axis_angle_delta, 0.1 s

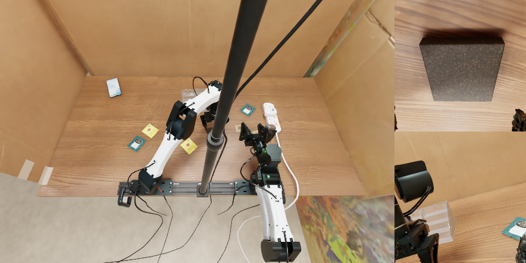R 242 -220 203, 99 15 -3, 13 -93 -35, 86. L 313 -63 72, -27 -5 -96, 21 -98 -1, 86. Camera -170 41 899, 48 -1 -88, -1 -100 1

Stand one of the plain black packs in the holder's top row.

right position: 0.0 0.0 0.0
left position: 0.0 0.1 -0.2; rotation: 0.34 0.87 0.36 0.2
